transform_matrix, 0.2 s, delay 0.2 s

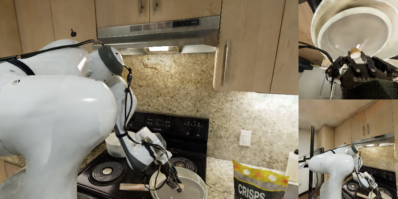R 552 -55 54, 17 -57 -81, 94 33 -3, 45. Camera -89 -262 640, 84 50 -21, 51 -86 0
matrix: -0.283 0.944 0.169 0.552 0.754 0.328 -0.568 -0.055 -0.592 -0.034 -0.805 0.054; gripper: 0.045

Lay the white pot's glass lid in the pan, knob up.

matrix: -0.281 0.941 0.188 0.563 0.773 0.338 -0.536 -0.040 -0.568 -0.005 -0.823 0.037; gripper: 0.005
